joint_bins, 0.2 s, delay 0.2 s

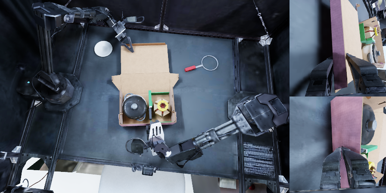R joints 33 30 -2 -48 64 39, -135 19 61, 52 43 -74, 77 13 62, 0. L joints 65 31 13 -59 75 70, 261 140 46, -53 -67 -52, -64 -9 76, 26. Camera -243 30 897, 29 2 -96, 10 -99 1

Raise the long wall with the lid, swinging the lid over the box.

128 128 128 128 128 128 0 120 103 139 137 114 121 102
